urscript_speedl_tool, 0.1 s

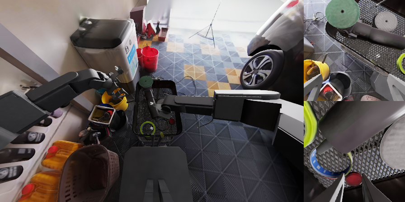R 80 593 230, 0 100 -1, 38 1 93, 27. L -174 442 338, 47 82 32, 54 1 -84, 99. Base. Camera 656, -1 87 50, 100 1 0

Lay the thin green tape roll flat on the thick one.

speedl(in_tool([0.018, 0.010, 0.022, -0.01, 0.07, 0.00]), a=5) # right
rq_move(186) # right
speedl(in_tool([0.000, 0.000, 0.000, 0.00, 0.00, 0.00]), a=5) # left
rq_move(0) # left
set_base([0.000, 0.000, 0.00])
